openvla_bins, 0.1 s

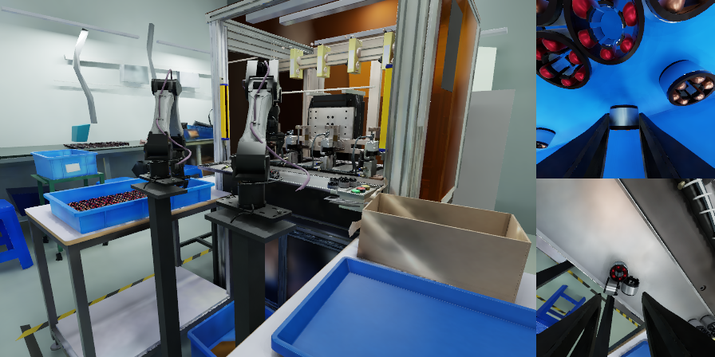R 10 -93 1140, 0 95 31, 99 -4 13, 48. L -391 79 1255, 9 100 -2, 95 -8 31, 34. Camera 376, 0 -98 -21

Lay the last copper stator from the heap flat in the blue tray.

128 129 129 128 128 128 138 128 128 128 128 128 128 0
